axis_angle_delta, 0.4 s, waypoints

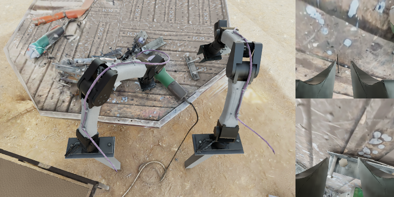R 489 -292 45, 28 9 -96, -94 -16 -29, 50. L 298 29 23, 34 8 -94, 29 -96 3, 25. Camera -198 24 862, 46 0 -89, -3 -100 -2

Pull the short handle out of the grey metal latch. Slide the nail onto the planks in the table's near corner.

right position: 0.0 0.0 0.0; rotation: -0.10 -0.99 0.01 0.1; gripper: 5.0
left position: -0.8 0.8 -1.5; rotation: 0.79 0.61 0.01 2.0; gripper: 2.4
